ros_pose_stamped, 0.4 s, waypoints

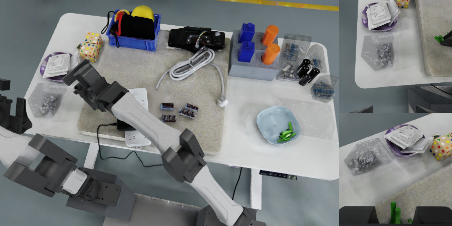R 281 310 84, 31 66 -68, 91 -42 0, 13. L 115 467 173, 56 -1 -83, 1 -100 1, 73. Camera -59 -45 873, 41 10 -91, 23 -97 0
right_pose: {position: {x: 0.2811, y: 0.3104, z: 0.0844}, orientation: {x: -0.773, y: -0.494, z: -0.336, w: 0.214}}
right_gripper: {position: 0.0133}
left_pose: {position: {x: 0.1154, y: 0.4669, z: 0.1729}, orientation: {x: 0.955, y: 0.005, z: 0.295, w: 0.005}}
left_gripper: {position: 0.0734}

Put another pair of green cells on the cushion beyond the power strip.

right_pose: {position: {x: 0.2846, y: 0.3126, z: 0.0611}, orientation: {x: -0.782, y: -0.485, z: -0.333, w: 0.205}}
right_gripper: {position: 0.0247}
left_pose: {position: {x: 0.1155, y: 0.4666, z: 0.1729}, orientation: {x: 0.956, y: 0.006, z: 0.295, w: 0.006}}
